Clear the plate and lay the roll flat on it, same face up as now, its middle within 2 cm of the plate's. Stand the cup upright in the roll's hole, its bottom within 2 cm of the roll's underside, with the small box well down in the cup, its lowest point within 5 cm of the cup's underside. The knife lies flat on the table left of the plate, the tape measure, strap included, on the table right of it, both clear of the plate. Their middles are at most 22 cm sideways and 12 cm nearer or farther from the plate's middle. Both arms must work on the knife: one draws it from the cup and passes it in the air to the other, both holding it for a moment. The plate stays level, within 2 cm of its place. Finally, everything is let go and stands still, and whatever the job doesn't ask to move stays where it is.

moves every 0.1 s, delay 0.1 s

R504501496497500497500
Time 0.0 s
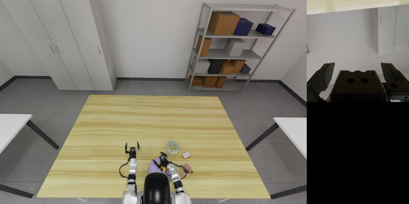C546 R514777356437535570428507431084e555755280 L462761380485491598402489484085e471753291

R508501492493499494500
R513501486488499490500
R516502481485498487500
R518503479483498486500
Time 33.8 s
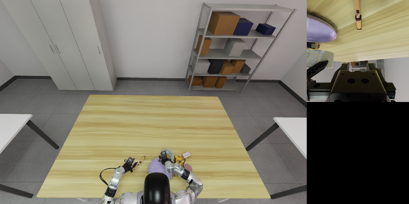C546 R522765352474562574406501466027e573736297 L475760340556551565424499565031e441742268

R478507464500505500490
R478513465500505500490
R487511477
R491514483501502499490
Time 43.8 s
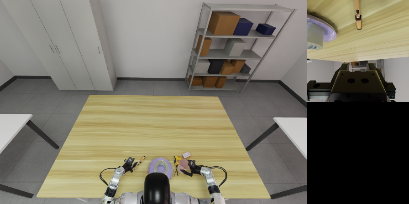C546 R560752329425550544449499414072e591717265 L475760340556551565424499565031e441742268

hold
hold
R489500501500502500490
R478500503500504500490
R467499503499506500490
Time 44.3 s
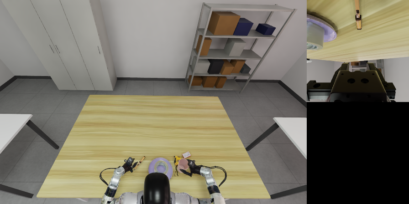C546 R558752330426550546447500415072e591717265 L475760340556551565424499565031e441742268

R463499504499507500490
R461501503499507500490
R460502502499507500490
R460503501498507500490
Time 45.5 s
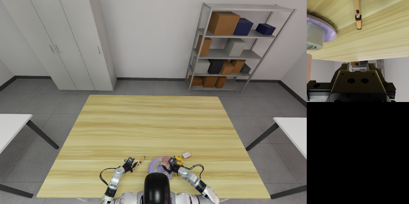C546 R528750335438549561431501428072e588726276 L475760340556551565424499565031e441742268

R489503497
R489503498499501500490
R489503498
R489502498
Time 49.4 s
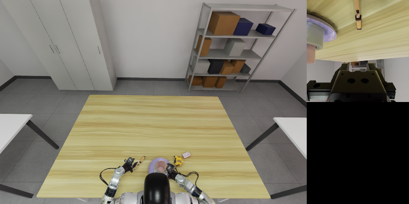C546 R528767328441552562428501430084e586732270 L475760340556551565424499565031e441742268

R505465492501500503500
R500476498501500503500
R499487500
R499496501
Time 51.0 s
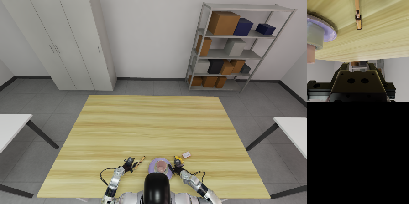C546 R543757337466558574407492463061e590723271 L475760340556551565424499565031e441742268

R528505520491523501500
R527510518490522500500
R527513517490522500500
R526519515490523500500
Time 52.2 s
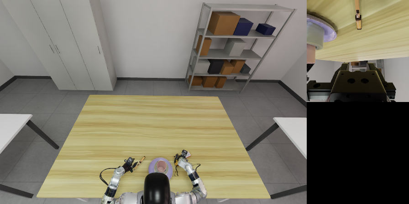C546 R566773355519581556411490545061e578737289 L475760340556551565424499565031e441742268

R524520513493522498500e477509520
R518514509495515498500e481508514
R517510507496512498500
R517506508497511497500
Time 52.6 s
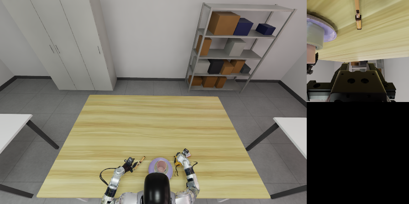C546 R572781358530585543424495565061e571740296 L475760340556551565424499565031e441742268

R512506509497510498500
R510505508498509499500
R507504507498506499500
R506504506499505499500
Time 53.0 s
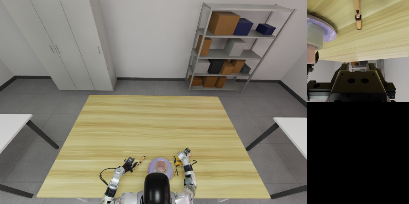C546 R576784360536587534434499575061e568739300 L475760340556551565424499565031e441742268

R505503507499505499500
R505502507499505499500
R505502507499504498500
R504501505499502498500
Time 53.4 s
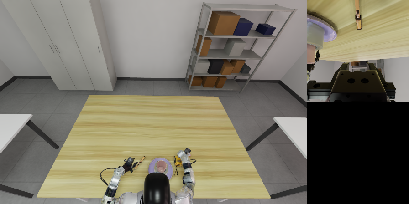C546 R577786361538588530438500579061e566737303 L475760340556551565424499565031e441742268

R502498505
R500496505
R499495505
R498495506
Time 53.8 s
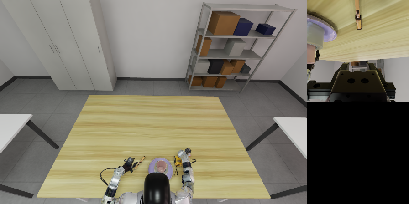C546 R579787361539588527440502580061e565737304 L475760340556551565424499565031e441742268

R498495506
R499496504
R499498502
hold
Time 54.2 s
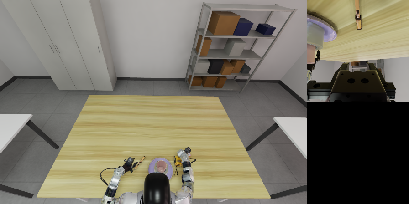C546 R578786362540587528439502579061e565736305 L475760340556551565424499565031e441742268

R501502502
R501505501
R502506501
R501507500
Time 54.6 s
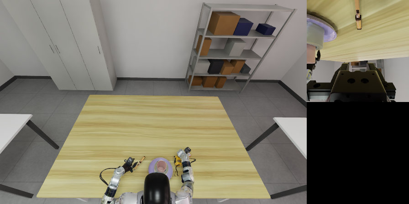C546 R578787362540587529439502579061e564736305 L475760340556551565424499565031e441742268

R501508500
R501507500
R502508499
R501508500
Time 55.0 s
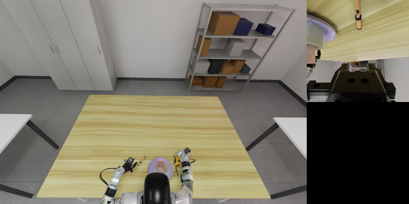C546 R578790362540587529439502579061e563736306 L475760340556551565424499565031e441742268

R501506500
R501506499
R500500500
R500500500500500500500
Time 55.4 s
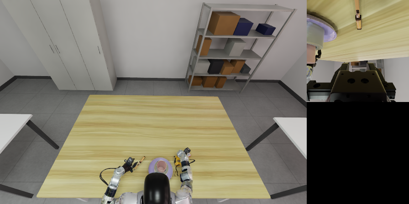C546 R578791364540587530439501579061e562735307 L475760340556551565424499565031e441742268

hold
hold
hold
hold
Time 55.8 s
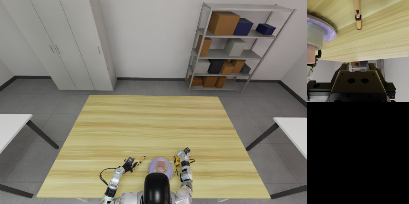C546 R578791364540587530439501579061e562735307 L475760340556551565424499565031e441742268

R501500499500500500460
R500500499500500500460
R500500500500500500460
R501500500500500500460
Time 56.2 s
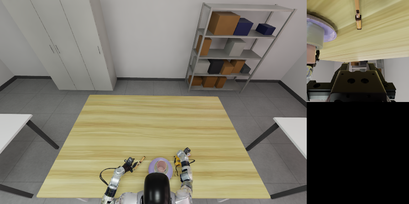C546 R578791363540587531438500579042e562736306 L475760340556551565424499565031e441742268

R501500500500500500460
R500500500500500500460
R500491499
R500483500
R493471499
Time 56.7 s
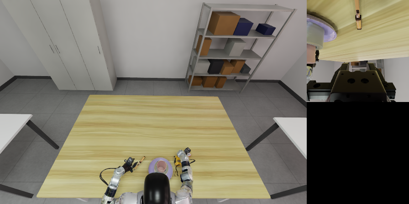C546 R579789363541586530439502579042e563736306 L475760340556551565424499565031e441742268

R487465497
R485469495
R485476496
R490486498
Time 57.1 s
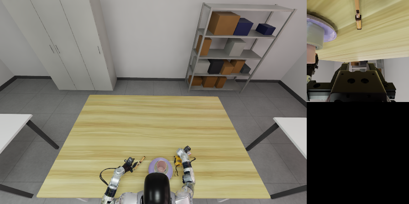C546 R576779362541586530439502579042e566736304 L475760340556551565424499565031e441742268

R495493500
R498498500
hold
hold
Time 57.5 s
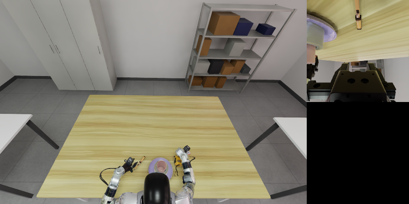C546 R575777361541586530438502579042e566737303 L475760340556551565424499565031e441742268

R496497496503497499490 L506498499499502499521
R493495493506494497490 L511496498497505499521
R488490490510489493490 L521493496495509499510
R485486489513486491490 L526492493493512499500
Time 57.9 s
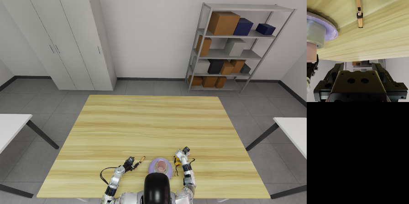C546 R573777359540585535435500576042e568739299 L477758341558552563426500567051e440741270

R484484488515484489490 L529492491492513499500
R484482488516484489490 L529494490491513499500
R483482488516483490490 L529494490491513500500
R482482488516483490490 L529494490490513500500
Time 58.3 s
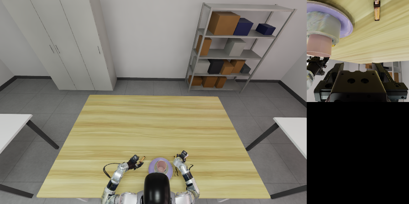C546 R567773352541572556420499560042e572744287 L488754339568555549439506579051e440739281

R482483487516483490490e505507471 L528494490490513500500
R482484487516484490490e504506471 L528495490490513499500
R484483486516484489490 L527496490490513499500
R483483486516483489490 L528495491490513499500
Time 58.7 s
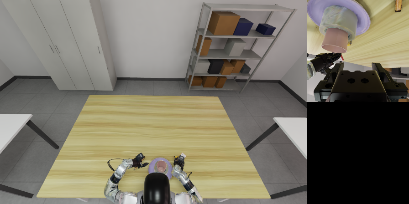C546 R562769347537558573411500545042e574746278 L497750337574558534450513586051e442738290

R483484485515483489490 L527494491491513500500
R482484485515483490490 L527493491491513500500e510484527
R482485485515484490490 L527493491491513500500e510482525
R481485484516484491490 L528493492490513500500
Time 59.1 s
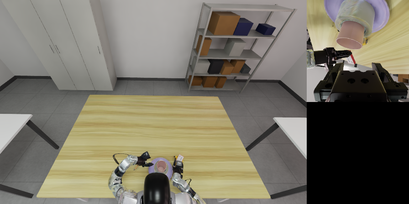C546 R556764341525539589403507525042e578743268 L508747334578560515466521592051e448733301

R481485483516483490490 L529492492491513499500
R481485482515483490490 L527492492491513500500
R480485482515483490490 L526492492491513500500
R479485481515483491490 L526491494492513500500e517478520
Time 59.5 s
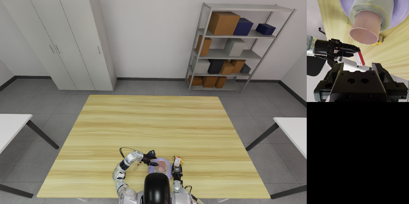C546 R551761336513522597402516509042e580740262 L517743332580560498480529593051e453728309

R480487480514483490490 L526491495492512500500e517477518
R481489479514483490490 L527490494492512499500
R481489479514482490490 L526497493493509499500
R481490480512483491490 L522501495496506500500
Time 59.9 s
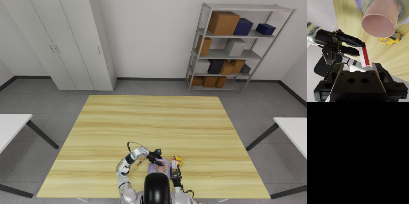C546 R545755329492502600405529492042e582736258 L528741329578558479496539592051e459722315

R486494485508488494490 L514502498499503500500
R489497488505492496490 L512502500
R492500489503494497490 L512503500
R493500490502495497490 L512503499
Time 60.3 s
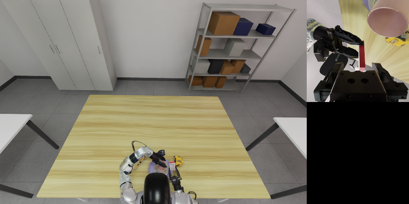C546 R541752326480493598408537484042e584734258 L532743327578558475498541591051e464722316

R495501491501496497490 L508502500
R497502493500497498490 L508502500e503497502
R498503495 L508502500e503497502
R498503495 L509501498
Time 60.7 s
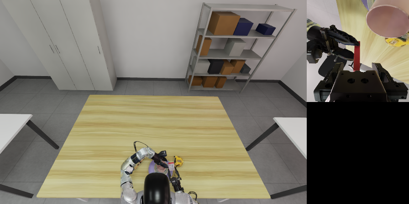C546 R540751325477491597410539482042e584733258 L534745327577559476497540591051e465723316

R499504495 L509501499
R499504495 L507499499
R499502497 L504498500
R499501498 L503497500
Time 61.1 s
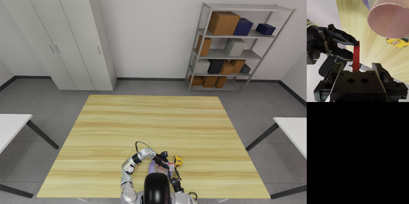C546 R540752324477492597410539481042e584733258 L536746327578559477497540592051e466724316

L503497500
L503497500
L503497500
L502497500
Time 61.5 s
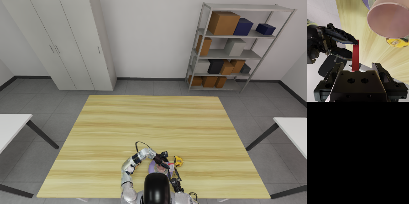C546 R540752324476493597410539481042e584733257 L536746327578558477497540592051e466724317

L501497500
L501498500
hold
hold
